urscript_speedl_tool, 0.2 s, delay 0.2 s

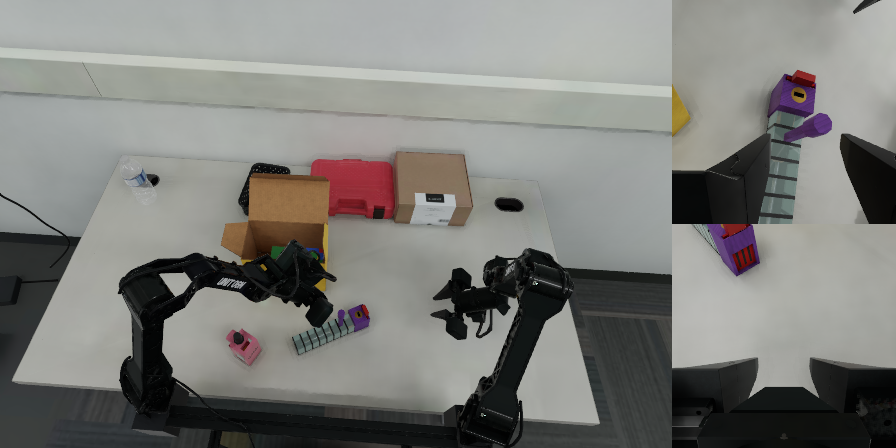R 298 1062 430, -64 75 15, 26 2 97, 46. L -10 960 402, 64 77 9, 51 -33 -80, 41. Camera 1136, 2 84 55, 100 -2 0

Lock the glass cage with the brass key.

speedl(in_tool([-0.099, 0.044, -0.056, -0.32, -0.04, 0.36]), a=5) # right
rq_move(108) # right
speedl(in_tool([0.000, 0.000, 0.000, 0.00, 0.00, 0.00]), a=5) # left
rq_move(122) # left
